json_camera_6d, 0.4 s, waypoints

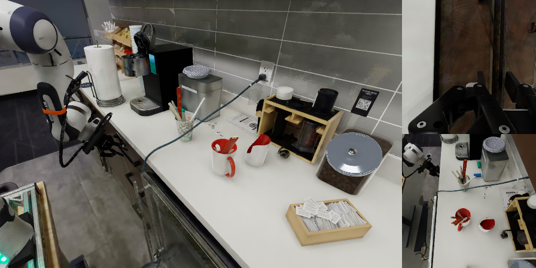R -401 92 1007, 70 51 51, -57 82 -5, 31. Camera 722, 1 -83 -55
{"arm": {"position": [-0.401, 0.092, 1.007], "rotation": [0.442, 0.253, -0.861, -0.567, 0.822, -0.049], "gripper": 0.031}}

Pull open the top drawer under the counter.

{"arm": {"position": [-0.407, 0.099, 1.008], "rotation": [0.450, 0.265, -0.853, -0.592, 0.804, -0.063], "gripper": 0.000}}
